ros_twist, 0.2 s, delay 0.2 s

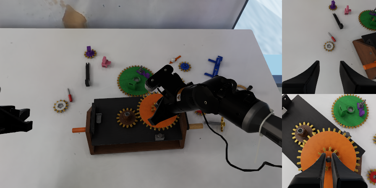R 286 -69 159, 35 35 -87, 69 -72 -1, 9. L 245 311 200, 65 -14 -75, -22 -98 0, 36. Camera 2 4 683, 52 -3 -85, -2 -100 2

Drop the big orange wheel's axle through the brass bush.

right_twist: {linear: {x: -0.002, y: 0.001, z: -0.022}, angular: {x: 0.00, y: 0.00, z: 0.00}}
right_gripper: {position: 0.000}
left_twist: {linear: {x: 0.000, y: 0.000, z: 0.000}, angular: {x: 0.00, y: 0.00, z: 0.00}}
left_gripper: {position: 0.036}
